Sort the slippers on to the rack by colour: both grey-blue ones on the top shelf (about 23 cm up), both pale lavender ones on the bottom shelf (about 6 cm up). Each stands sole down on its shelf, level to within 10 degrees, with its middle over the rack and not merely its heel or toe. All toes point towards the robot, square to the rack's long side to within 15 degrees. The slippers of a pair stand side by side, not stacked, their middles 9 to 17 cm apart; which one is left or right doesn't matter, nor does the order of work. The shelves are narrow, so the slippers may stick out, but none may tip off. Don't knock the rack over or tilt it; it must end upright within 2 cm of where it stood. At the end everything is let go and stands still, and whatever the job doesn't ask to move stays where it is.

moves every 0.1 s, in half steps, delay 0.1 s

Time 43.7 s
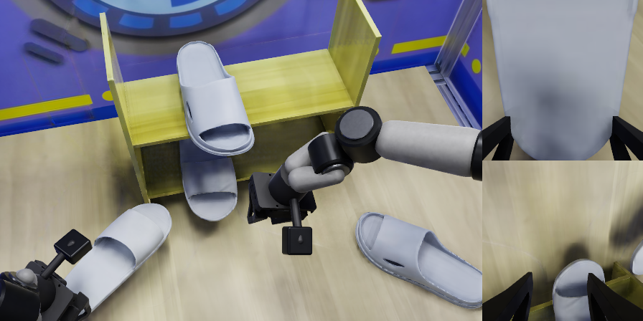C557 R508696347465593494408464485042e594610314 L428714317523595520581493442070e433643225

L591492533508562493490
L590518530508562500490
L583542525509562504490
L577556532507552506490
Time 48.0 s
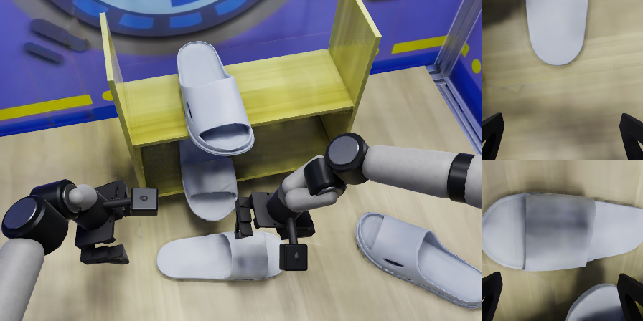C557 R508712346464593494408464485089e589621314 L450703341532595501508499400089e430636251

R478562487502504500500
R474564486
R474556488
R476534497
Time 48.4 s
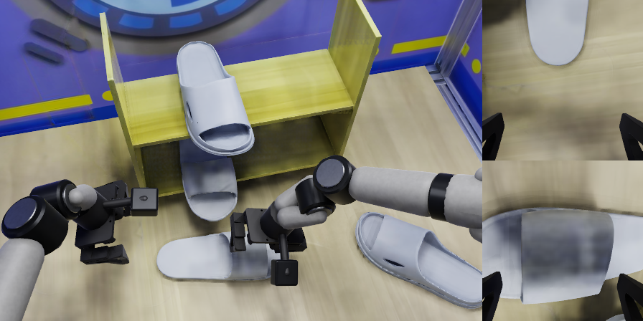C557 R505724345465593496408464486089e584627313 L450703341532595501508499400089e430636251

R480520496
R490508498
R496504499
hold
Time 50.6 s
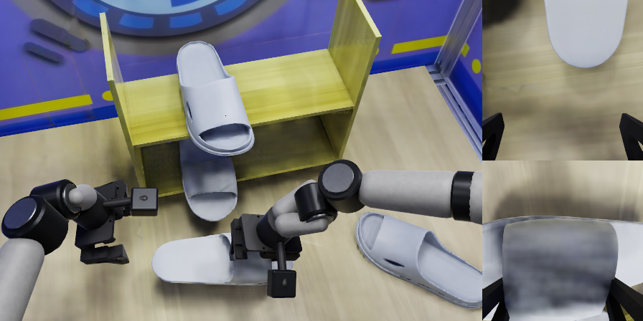C557 R504712336463593495408463487067e592621312 L450703341532595501508499400089e430636251

hold
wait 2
R509488506504508501490
R516474510506516501490
R538450525509534506490
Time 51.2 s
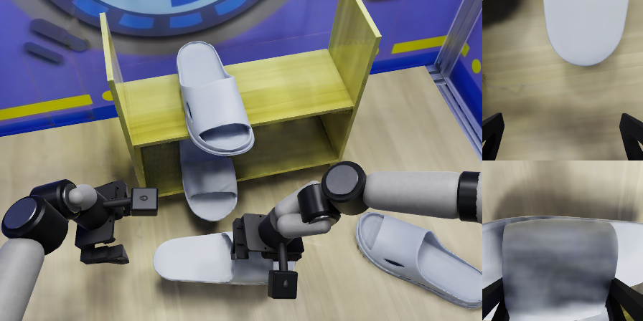C557 R504710336462593498408462490067e595619311 L450703341532595501508499400089e430636251

R554432541512550509490
R566436552508558508490
R565446558505562507490
R558468562501566506490
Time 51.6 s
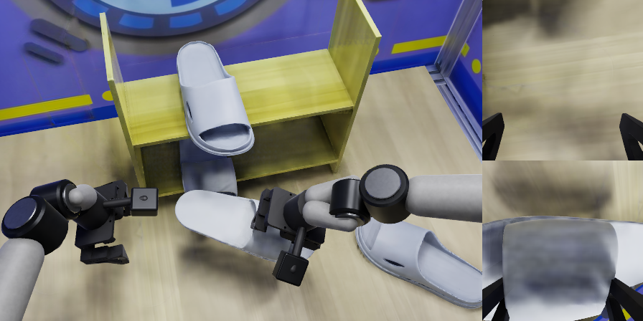C557 R514698344460590518412457520067e606612306 L450703341532595501508499400089e430636251

R550484562498566508490
R547522564500566508490
R544550559502562509490
R525570553501556506490
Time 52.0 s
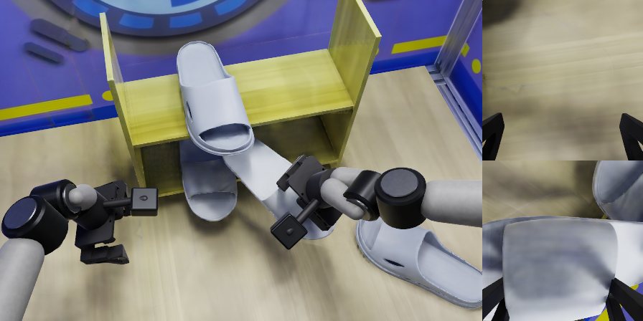C557 R525696359468588537434452558067e609613303 L450703341532595501508499400089e430636251

R501570549501550504490
R456540558497544505490
R429514570490542506490
R424502582493528505490
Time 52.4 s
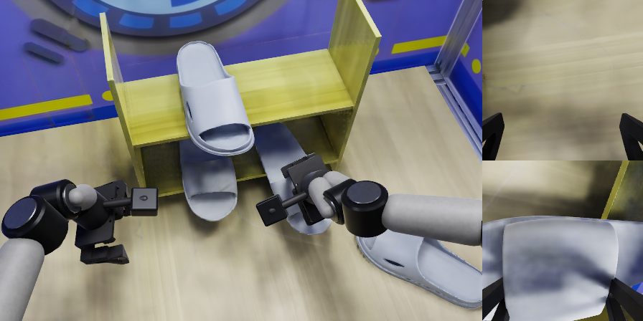C557 R526709371483588544460453579067e600627306 L450703341532595501508499400089e430636251

R435506582497516505490
R465518556498506502490
R482518533
R487512511
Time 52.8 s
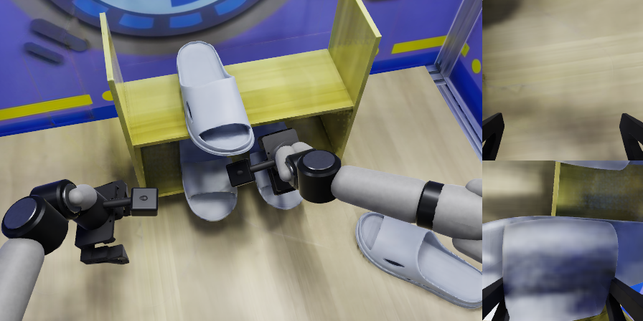C557 R517711385487589543471455584067e585633311 L450703341532595501508499400089e430636251

R490500506
R493498503
R495498503
R495498503
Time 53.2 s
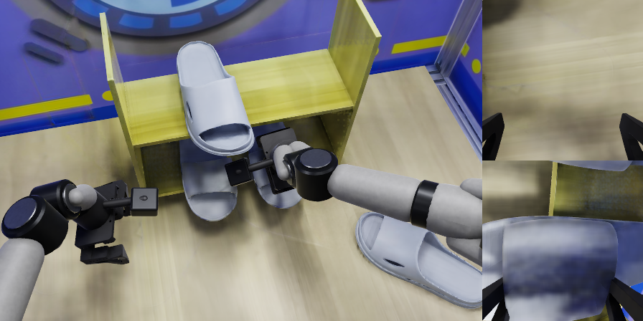C557 R516712386487589543471455584067e583633311 L450703341532595501508499400089e430636251

R495498503
hold
hold
hold
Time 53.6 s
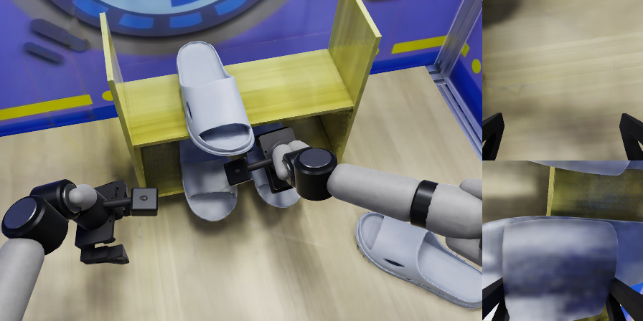C557 R516711386486589543470454584067e583633311 L450703341532595501508499400089e430636251

hold
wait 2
R500498500500500500524
R500498500500500500524
R500498500502500500521
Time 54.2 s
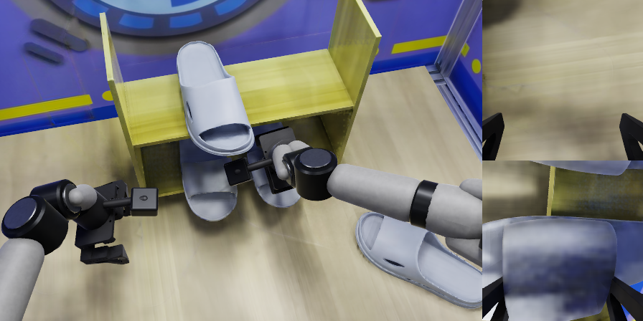C557 R516712386486589543470454584077e583633311 L450703341532595501508499400089e430636251

R502498500500500500505
R502494498506502501500
R500488498512500503500
R505488487520500504500
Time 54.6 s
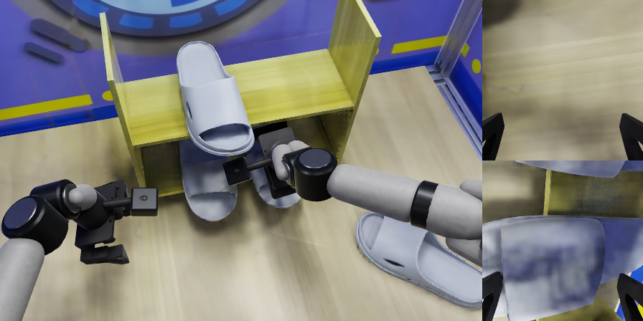C557 R515710386485588546471452582089e584634311 L450703341532595501508499400089e430636251

R514496474522502503500
R524504440514502501500
R531502417510500500500
R560500423497494495500
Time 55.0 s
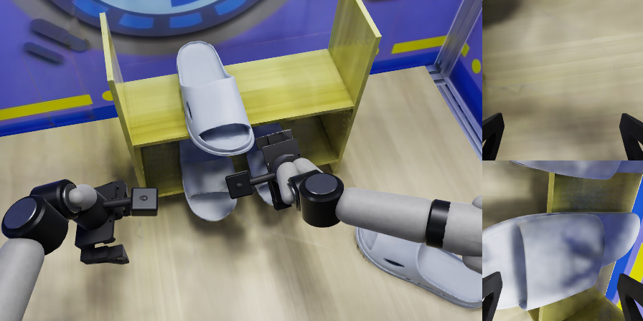C557 R516707381483581556473441576089e589635308 L450703341532595501508499400089e430636251

R590502438486488491500
R629500465474486488500
R646498479468486489500
R653500483467504499500
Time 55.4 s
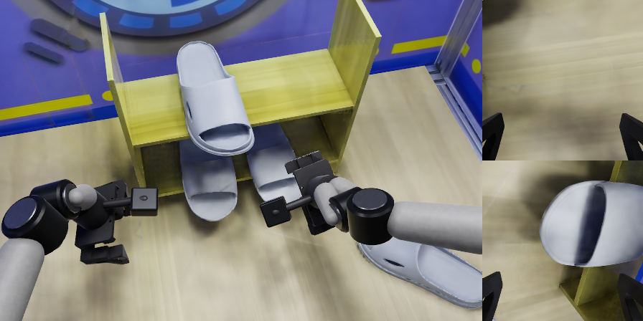C557 R529708367480586548464448578089e604627303 L450703341532595501508499400089e430636251

R648498482468520507500
R624504468471540512500
R608512456473554512500
R588510454475560509500
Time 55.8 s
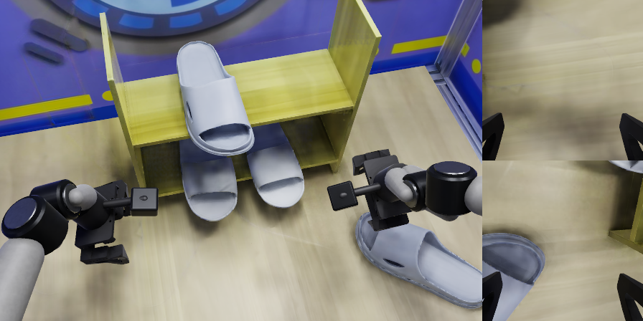C557 R560708363481594528481468593089e618613296 L450703341532595501508499400089e430636251

R581506461476560505500
R577500466475558494500
R579500468471556485500
R565494474468550478500
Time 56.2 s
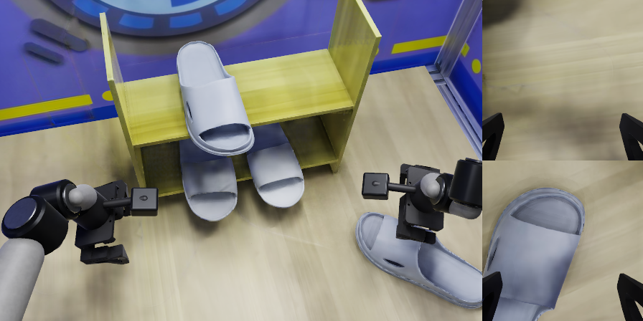C557 R576709356491598517523486596089e622610293 L450703341532595501508499400089e430636251

R563488483468546470500
R552490489469540466500
R543492491471534467500
R531506489477522472500
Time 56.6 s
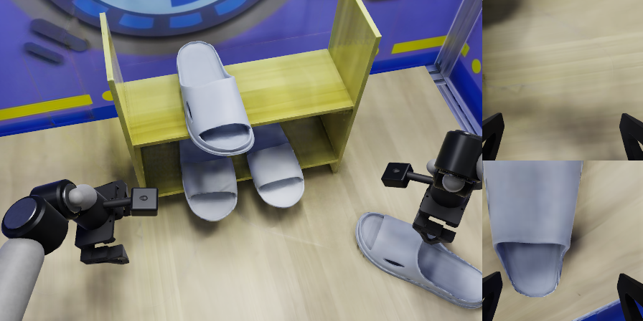C557 R591708352515599493552498586089e617612298 L450703341532595501508499400089e430636251

R523516489484514480500
R517526489490508490500
R513530489495504495500
R506520491
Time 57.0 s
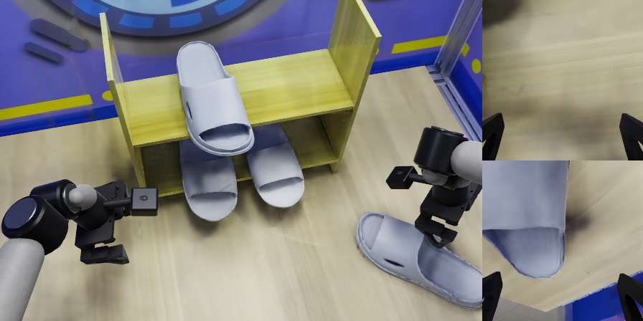C557 R596711350525595482560499580089e610615303 L450703341532595501508499400089e430636251

R500512492
hold
hold
hold
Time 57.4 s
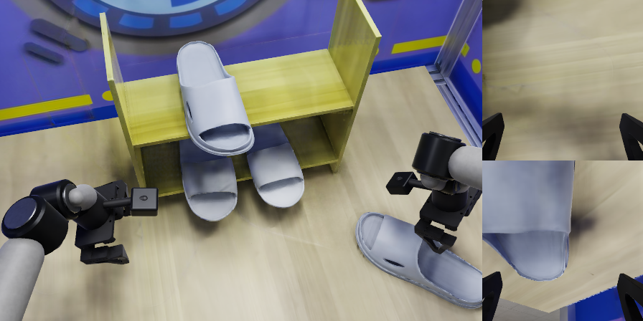C557 R596713349526595480560500580089e610616303 L450703341532595501508499400089e430636251

R504510501500498500460
R506520499502496500460
R512544490500496500468
R518564484498498500489
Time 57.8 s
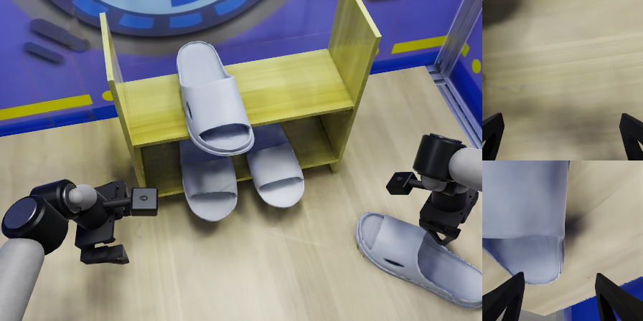C557 R597716350526595482559499581049e610618303 L450703341532595501508499400089e430636251

R519566480
R512558482
R506540491
R506526493
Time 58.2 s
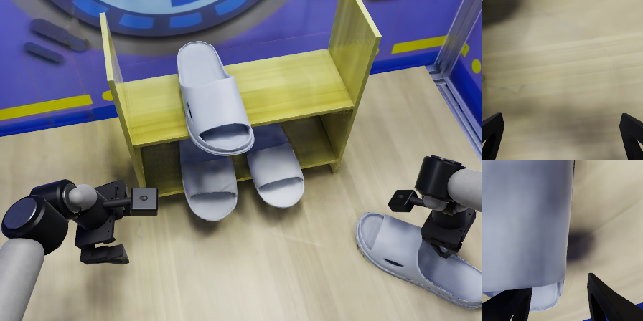C557 R601727347526595482558500581042e608624302 L450703341532595501508499400089e430636251

R500512498
R498506498
hold
hold
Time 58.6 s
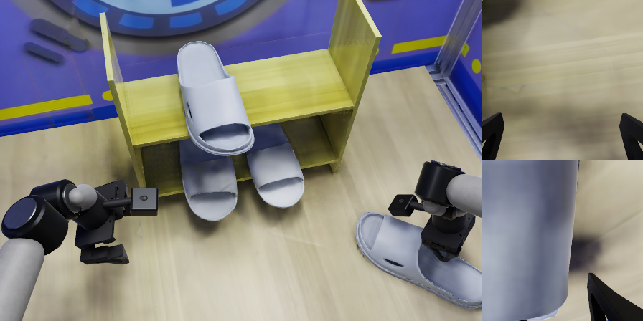C557 R601730347526595481558500581042e608626302 L450703341532595501508499400089e430636251

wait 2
R491500504500500500460
R483500511500500500460
R488498510500500500473
R489500502500500502493
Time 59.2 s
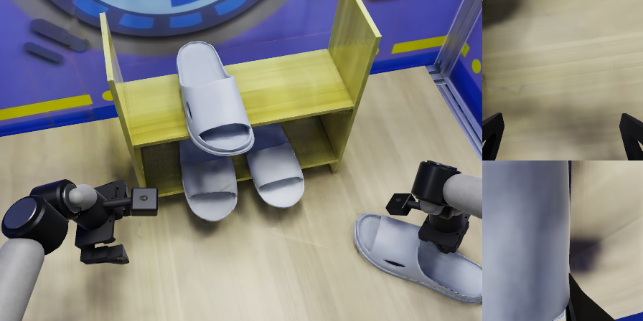C557 R600730348527595482558499582007e607626302 L450703341532595501508499400089e430636251

hold
hold
R501482496
R501466496
R506436491
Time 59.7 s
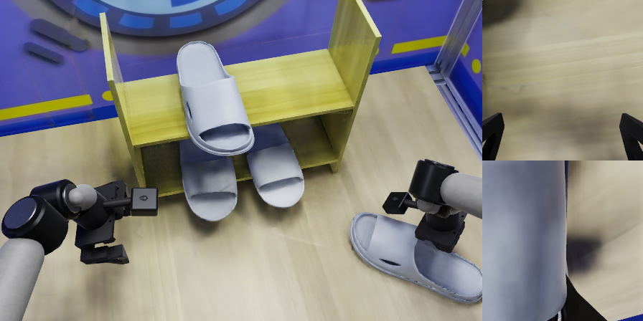C557 R598729348526595483557499582001e607625302 L450703341532595501508499400089e430636251

R513414489
R512428490
R512452490
R507480487
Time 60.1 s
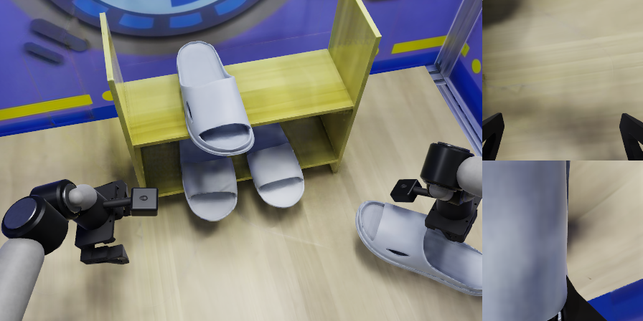C557 R599716347526595484557499582001e612617301 L450703341532595501508499400089e430636251

R505492489e499486504
R503496495
R505496503
R501496504
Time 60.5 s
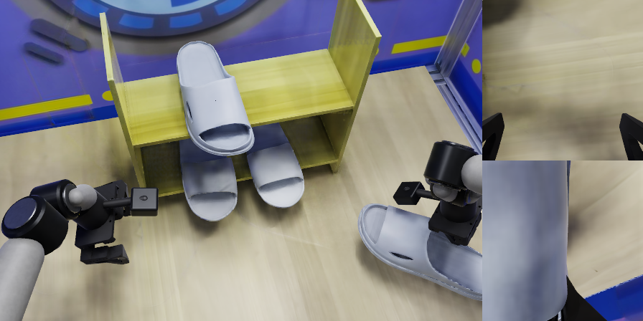C557 R599714345526595481558500581001e613615301 L450703341532595501508499400089e430636251

R502496502
hold
hold
hold
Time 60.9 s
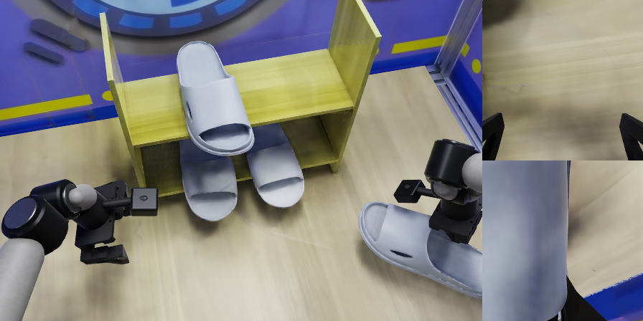C557 R599714346526595482558500581001e613614301 L450703341532595501508499400089e430636251

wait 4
R489494504500492502500
R478486507501484504500
R453466518504468511500
R432448528505452515500
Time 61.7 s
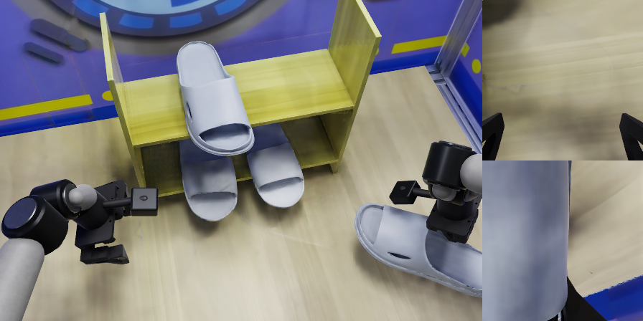C557 R596712346525596484550501586001e613611301 L450703341532595501508499400089e430636251

R421434534507444516500
R416428537509440514500
R413426532510438510500
R411426529510438508500
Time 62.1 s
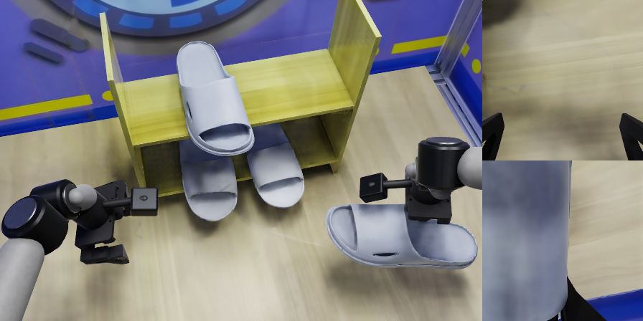C557 R579701351518598498511500599001e613600302 L450703341532595501508499400089e430636251

R408424529511436507500
R406424528511436505500
R402426525512436501500
R400426525513436499500
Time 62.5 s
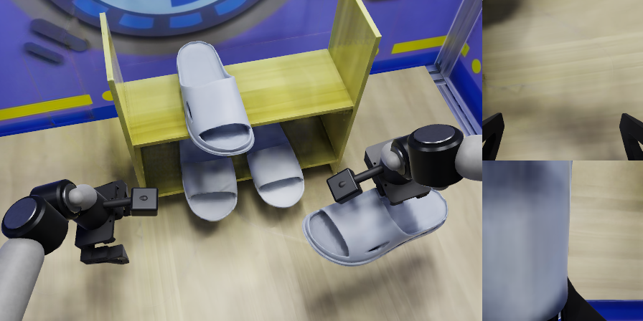C557 R561686356513598512466493594001e611590302 L450703341532595501508499400089e430636251

R402428525511436496500
R405430530512436494500
R412440536512438490500
R419448543513438489500
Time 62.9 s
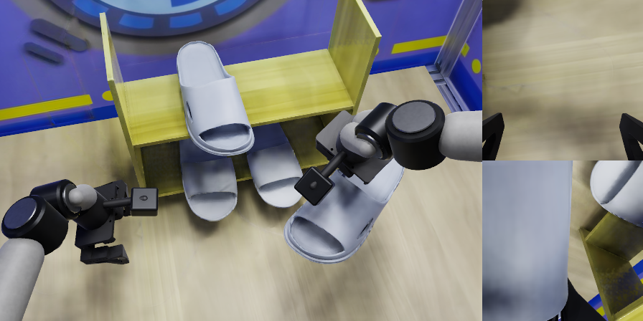C557 R543674360507597523430488571001e606584304 L450703341532595501508499400089e430636251

R423454561513438489500
R426456574513438489500
R429468591515442489500
R426476604519442490500
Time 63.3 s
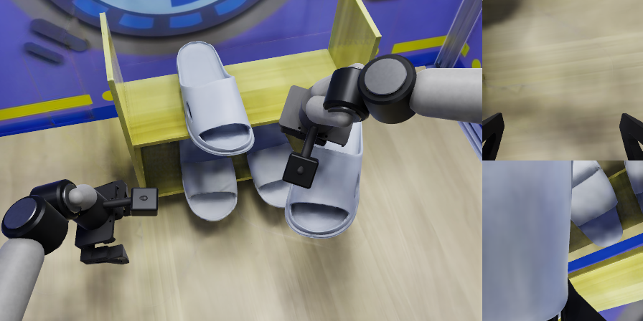C557 R527665373502594534404493526001e596583310 L450703341532595501508499400089e430636251

R421484614520450494500
R422496612519456496500
R434512594513466497500
R443522573507476497500
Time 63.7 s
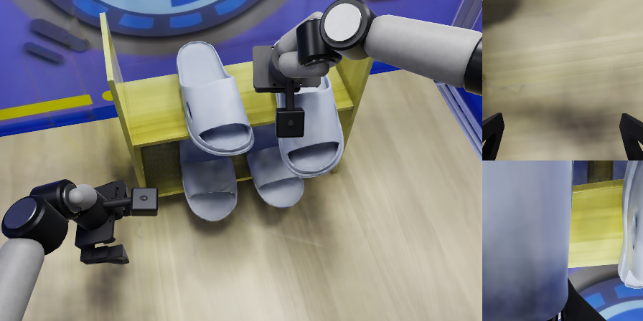C557 R515661397494588547400498491001e580588318 L450703341532595501508499400089e430636251

R457526544500486500500
R469526522496492501500
R480522508496496501500
R488516506
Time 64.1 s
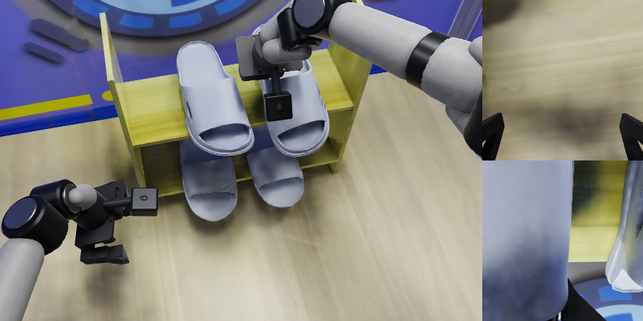C557 R509665407491588547402500482001e565593321 L450703341532595501508499400089e430636251

R493510503
R496504501
hold
hold
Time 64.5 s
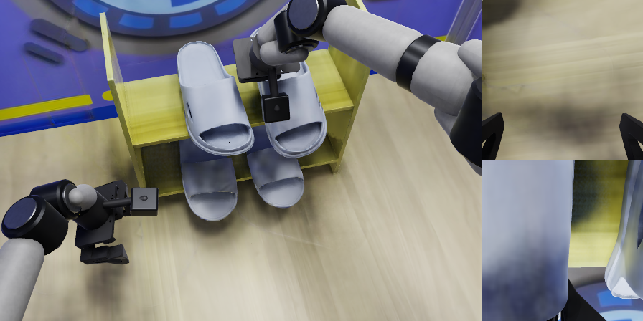C557 R508667407491588547402500482001e563594321 L450703341532595501508499400089e430636251

hold
R498500502498500502540
R498498502500500502540
R498500500500500500532
R500502500500500500512
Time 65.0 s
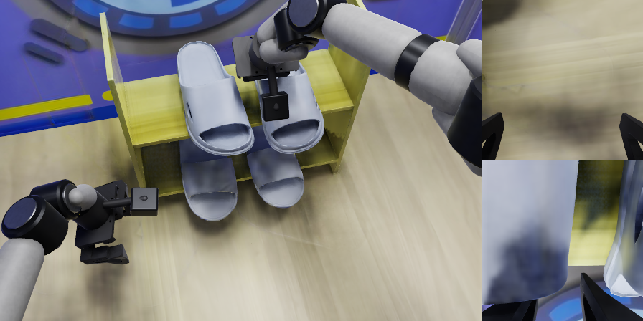C557 R507666407490588546402499481035e563594321 L450703341532595501508499400089e430636251

R502492500504502501500
R503482503508502502500
R507466497511504505500
R511450496517508508500
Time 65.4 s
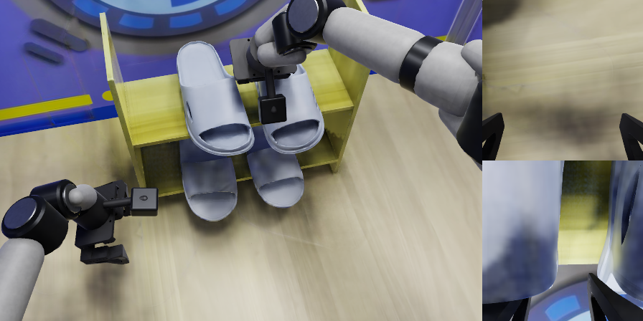C557 R506665406488586549402497481042e566593321 L450703341532595501508499400089e430636251

R518446473520512511500
R525446452522516513500
R535456426519520517500
R542460413520526521500
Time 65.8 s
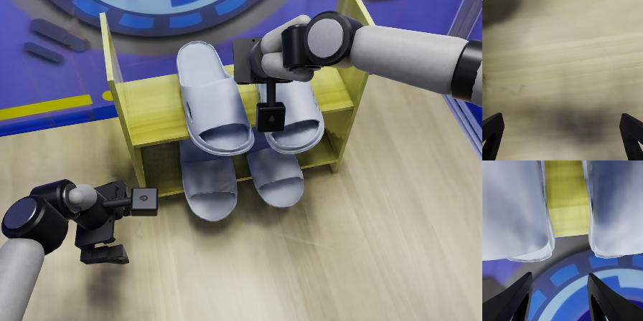C557 R507655398485577562401490488042e582588317 L450703341532595501508499400089e430636251

R540472411516524522500
R535476416514522521500
R527478444511516517500
R518486465506510510500
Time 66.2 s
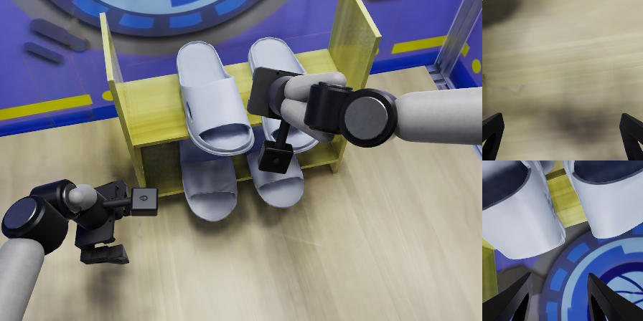C557 R512650379483568571403474501042e597583310 L450703341532595501508499400089e430636251

R512490490505506503500
R507496497
R502496500
R502496502
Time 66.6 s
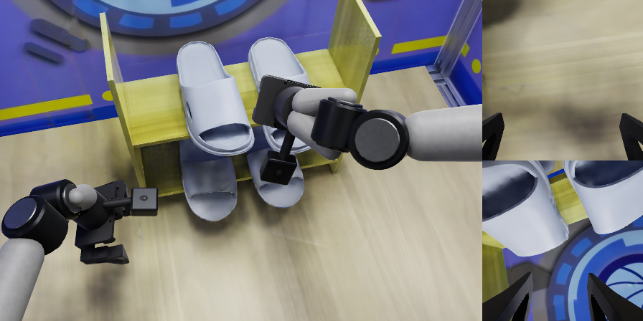C557 R514649376483566573404471504042e600583308 L450703341532595501508499400089e430636251

R502498502
hold
hold
hold
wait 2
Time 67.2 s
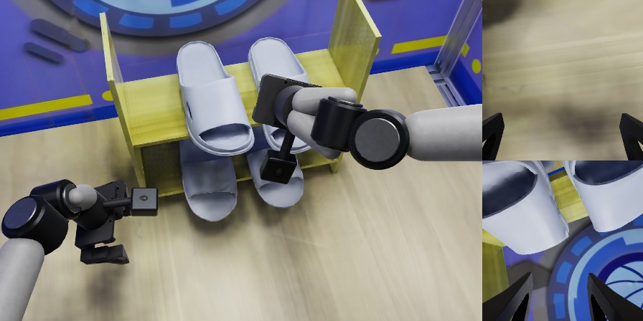C557 R514648376484566574404472504042e600582308 L450703341532595501508499400089e430636251

hold
hold
hold
hold
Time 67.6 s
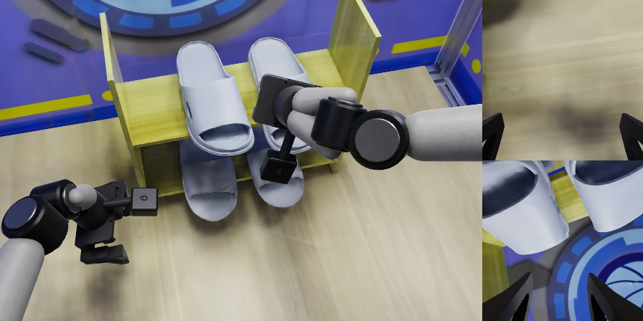C557 R514648376484566574404472504042e600582308 L450703341532595501508499400089e430636251

hold
hold
hold
hold
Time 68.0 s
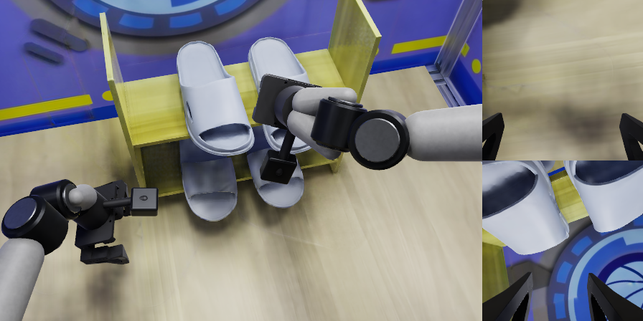C557 R514648376484566574404472504042e600582308 L450703341532595501508499400089e430636251

done
